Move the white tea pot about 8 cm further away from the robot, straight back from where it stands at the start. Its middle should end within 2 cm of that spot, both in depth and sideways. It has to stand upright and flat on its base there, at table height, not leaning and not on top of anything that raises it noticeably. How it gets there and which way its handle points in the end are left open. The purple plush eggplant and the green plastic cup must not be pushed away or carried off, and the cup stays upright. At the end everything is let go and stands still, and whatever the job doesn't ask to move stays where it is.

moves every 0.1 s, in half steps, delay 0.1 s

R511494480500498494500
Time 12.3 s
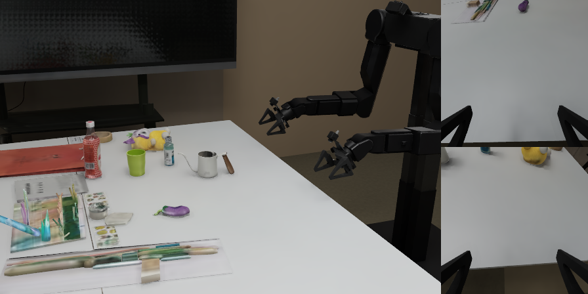C520 R545675788416552485473483595099e656652828 L585672657420551467468511594099e700653687

R522490459500496487500 L503504503
R527474435500494487500 L503504503
R532468414498492487500 L502504501
R529466411495492488500
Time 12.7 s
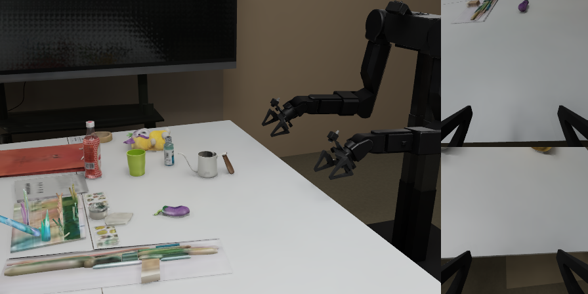C520 R551675782424563486469484594099e656653825 L585672657420551467468511594099e700653687

R525462418495492488500
R526464420496492486500
R526464420497492489500
R525464418497492489500
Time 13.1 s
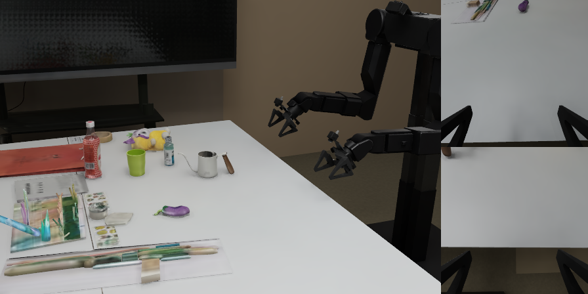C520 R556671769432572483464488592099e654654817 L585672657420551467468511594099e700653687

R527468416496492486500
R526468420495492488500
R528468421495492488500
R529472423498494487500e473494462
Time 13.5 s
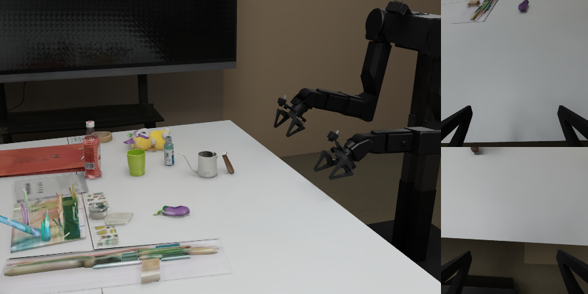C520 R562668757442579481459492591099e652654809 L585672657420551467468511594099e700653687

R525472424497494489500e469492467
R514476446498492493500
R515484454496494492500
R519490456497496491500
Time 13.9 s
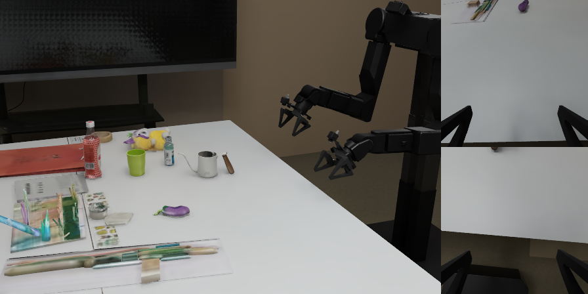C520 R566665748448583480456494590099e648653804 L585672657420551467468511594099e700653687

R519488449496496492500e478494482
R512486456496496494500e473492491
R509490467499492496500
R506498483
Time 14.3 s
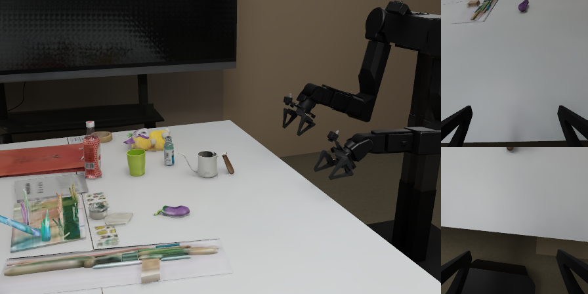C520 R569662741452584477455498589099e645652802 L585672657420551467468511594099e700653687

R508500482502498494500
R509498480500498494500e477492501
R506494475e472492503
R505496478501494498500
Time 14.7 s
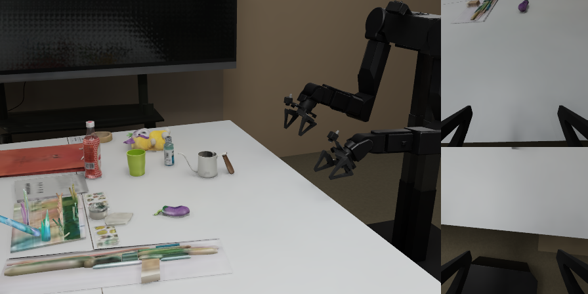C520 R571661737454585476454501589099e644652801 L585672657420551467468511594099e700653687

R499504497
R497506501
R497504501
R497502501
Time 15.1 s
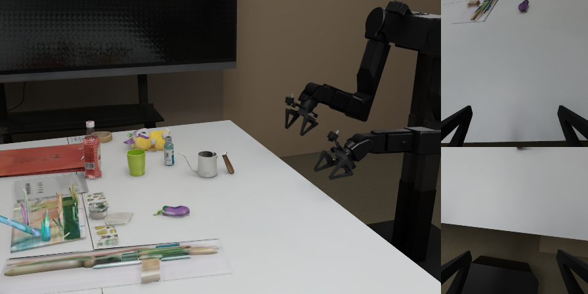C520 R571661737455586476453501588099e642651801 L585672657420551467468511594099e700653687

B505500499
B510500499
B515500500
B519500500
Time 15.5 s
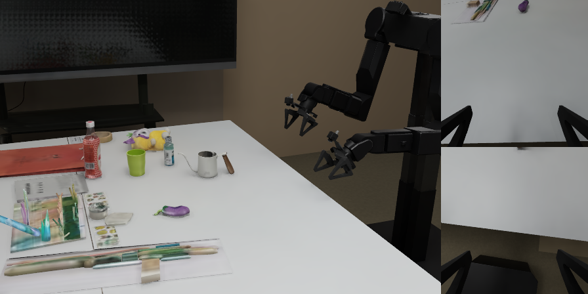C520 R570661736455586476453500588099e640651801 L584672657420551467468511594099e699653686

B520500500
B520500500
B520500500
B520500500
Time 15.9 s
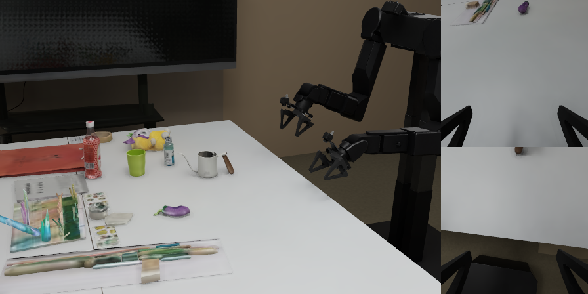C520 R565661735455586476453500588099e636651800 L579672656420551467468511594099e694653685

B521500500
B521500500
B521500500
B521500500
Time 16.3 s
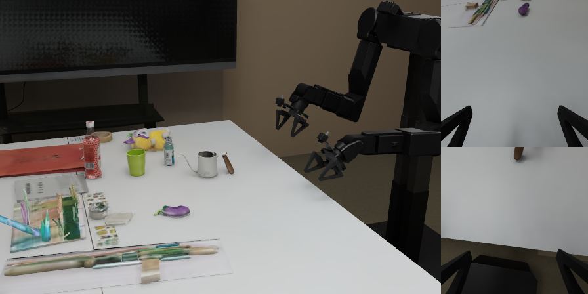C520 R560661733455586476453500588099e631651798 L575672654420551467468511594099e690653683

B520500500
B520500500
B520500500
B520500500
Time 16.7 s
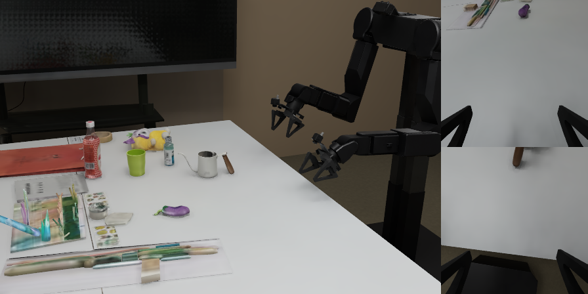C520 R556661732455586476453500588099e626651797 L570672652420551467468511594099e685653682

B520500500
B521500500
B521500500
B521500500
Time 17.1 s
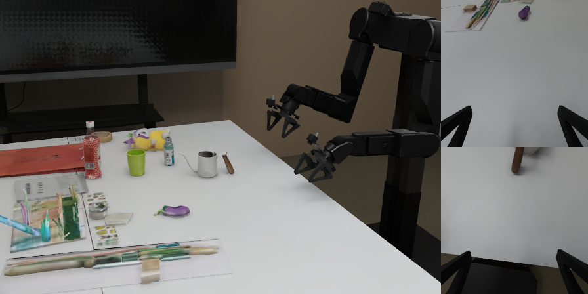C520 R551661730455586476453500588099e622651795 L566672651420551467468511594099e680653680

B521500500
B520500500
B520500500
B520500500
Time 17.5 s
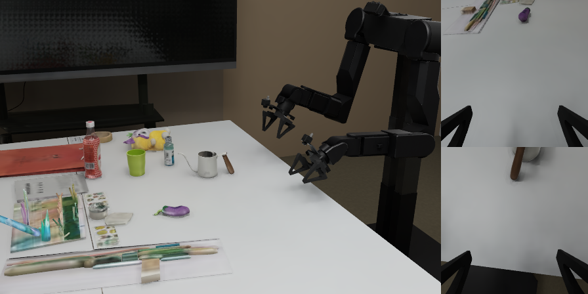C520 R546661729455586476453500588099e617651794 L561672649420551467468511594099e676653679

B520500500
B520500500
B521500500
B521500500
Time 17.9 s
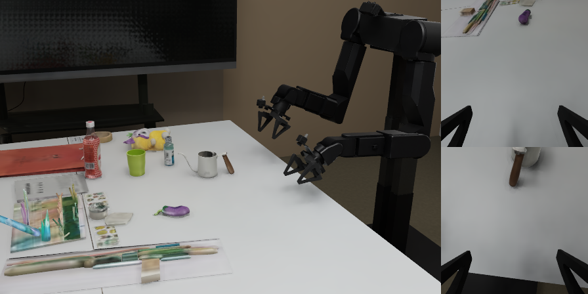C520 R542661727455586476453500588099e613651792 L556672648420551467468511594099e671653677

B521500500
B521500500
B520500500
B520500500
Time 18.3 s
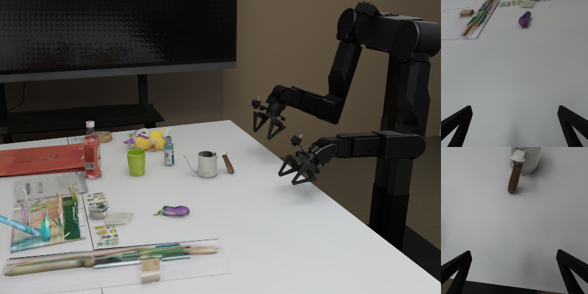C520 R537661726455586476453500588099e608651791 L552672646420551467468511594099e666653676

B520500500
B520500500
B520500500
B520500500
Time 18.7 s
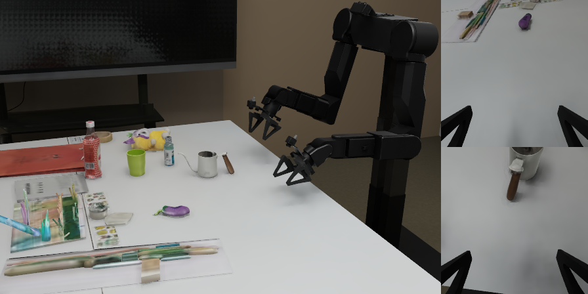C520 R533661724455586476453500588099e603651789 L547672645420551467468511594099e662653674

B521500500
B521500500
B521500500
B521500500
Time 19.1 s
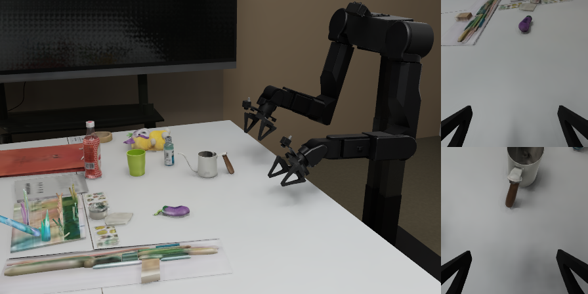C520 R528661723455586476453500588099e599651788 L542672643420551467468511594099e657653673

B520500500
B520500500
B520500500
B520500500
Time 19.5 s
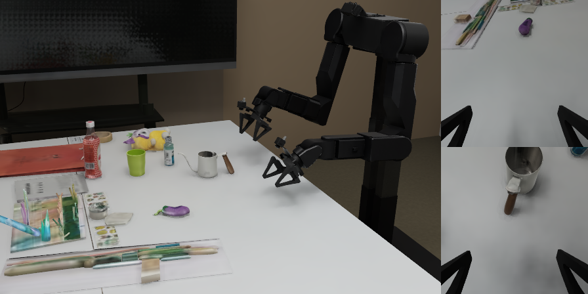C520 R523661721455586476453500588099e594651786 L538672642420551467468511594099e653653671

B520500500
B521500500
B521500500
B521500500
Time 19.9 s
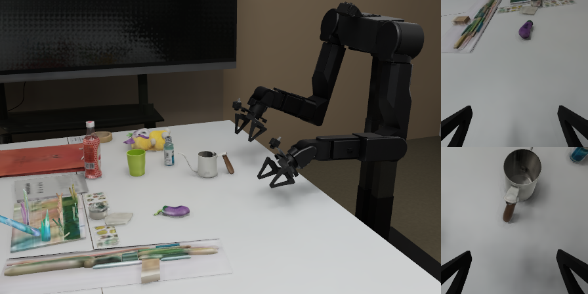C520 R519661720455586476453500588099e589651785 L533672640420551467468511594099e648653670

B521500500
B520500500
B520500500
B520500500
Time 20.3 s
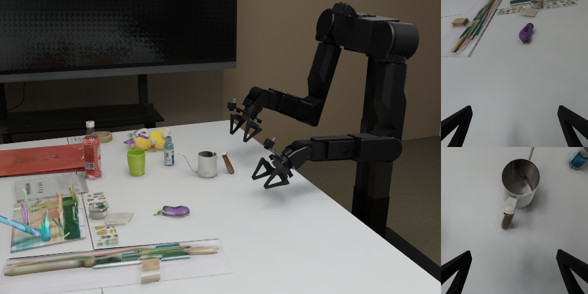C520 R514661718455586476453500588099e585651783 L528672639420551467468511594099e643653668

B520500500
B520500500
B521500500
B521500500
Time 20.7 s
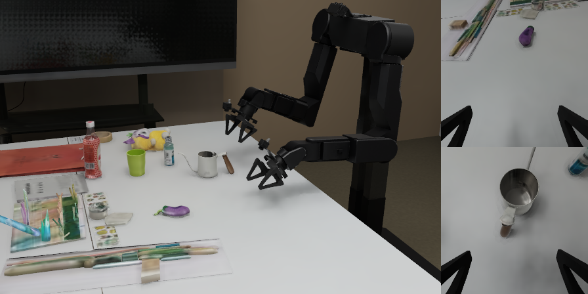C520 R509661717455586476453500588099e580651781 L524672637420551467468511594099e639653667

B521500500
B521500500
B520500500
B520500500
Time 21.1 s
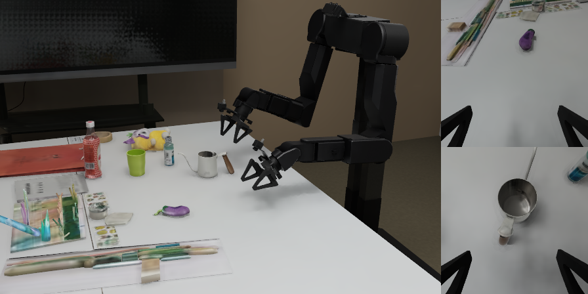C520 R505661715455586476453500588099e575651780 L519672636420551467468511594099e634653665

B520500500
B520500500
B520500500
B520500500
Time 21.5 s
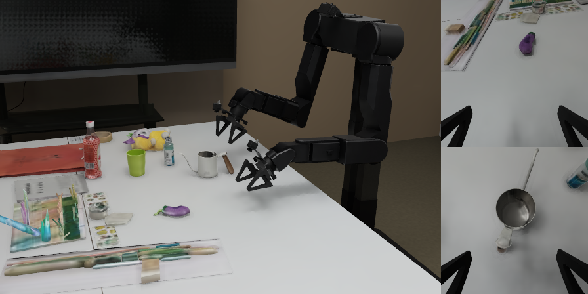C520 R500661714455586476453500588099e571651778 L515672634420551467468511594099e629653664

B521500500
B521500500
B521500500
B516500500
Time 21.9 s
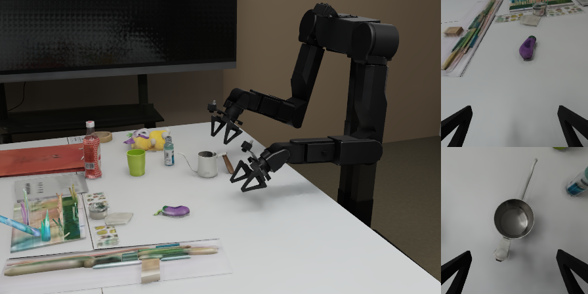C520 R495661712455586476453500588099e567651777 L510672633420551467468511594099e625653662

B510500500
B506500500
hold
hold
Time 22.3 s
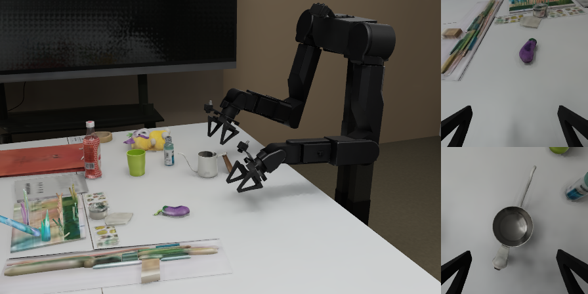C520 R493661712455586476453500588099e564651776 L508672632420551467468511594099e623653662

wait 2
R501526498505500491500
R499550496511500480500
R494566492514500475500
R488558486512500477500
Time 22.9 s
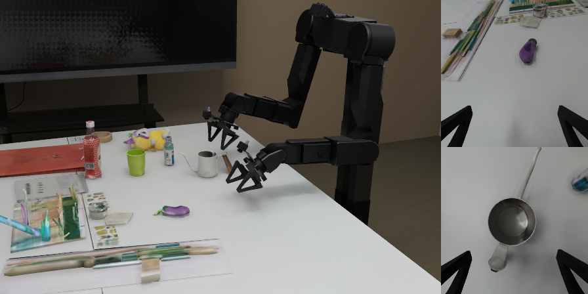C520 R493670713464592483453499588099e562650776 L508672632420551467468511594099e623653662

R492532487504500487500e463484496
R490526480504500487500e460482493
R484526484510496489500
R475530492508500488500
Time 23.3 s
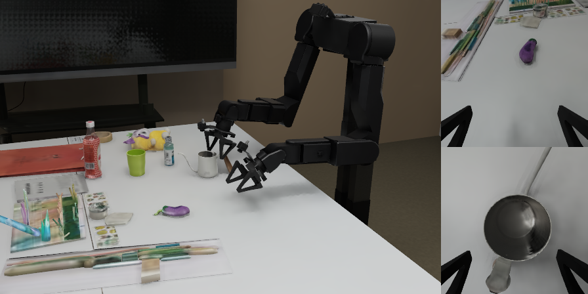C520 R492677710474596487453500588099e556648774 L508672632420551467468511594099e623653662

R490520492505500491500
R491514489502500494500e474486496
R484506484499500497500e467482498
R478502489
